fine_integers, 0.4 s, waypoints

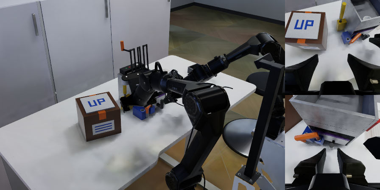R 363 -35 73, 64 16 -75, 26 -97 1, 30. L 328 190 152, 55 -16 -82, -29 -96 0, 81. Camera -366 801 762, 63 -58 -52, -68 -73 0
36346,-3474,7346,-28364,-3813,-10779,3012,32802,18984,15198,28853,-4230,9167,8094

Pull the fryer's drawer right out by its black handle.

38896,-2844,4844,-28229,-3679,-10859,3040,32792,18991,15185,28853,-4231,9166,8180
